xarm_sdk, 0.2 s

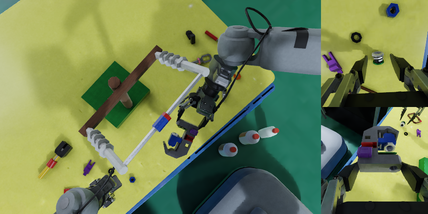R 473 -39 164, -19 68 -71, 89 43 18, 74. L 497 319 39, -1 -1 -100, -100 3 1, 42. Camera 463 91 957, 14 -13 -98, -67 -74 0
right.set_servo_cartesian([473.3, -38.8, 163.5, 165.8, -43.3, 125.5])
right.set_gripper_position(626)
left.set_servo_cartesian([497.5, 319.2, 39.4, 179.6, -0.5, -91.8])
left.set_gripper_position(359)

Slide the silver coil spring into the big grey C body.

right.set_servo_cartesian([473.4, -38.7, 163.5, 165.7, -43.4, 125.6])
right.set_gripper_position(274)
left.set_servo_cartesian([497.7, 318.3, 31.6, 179.7, -0.6, -91.6])
left.set_gripper_position(349)
